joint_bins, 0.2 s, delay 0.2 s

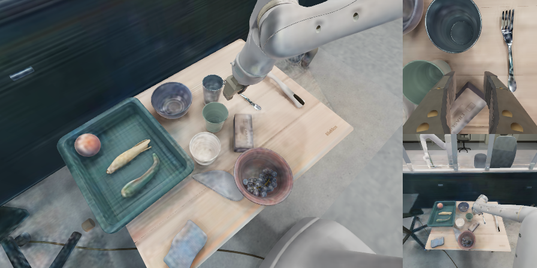R joints -13 43 52 87 -47 58 -122, 611 -102 110, 23 3 -97, -8 -100 -5, 38. Camera 369 239 617, 34 -30 -89, -65 -76 0

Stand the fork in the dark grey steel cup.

121 133 125 128 125 121 111 60
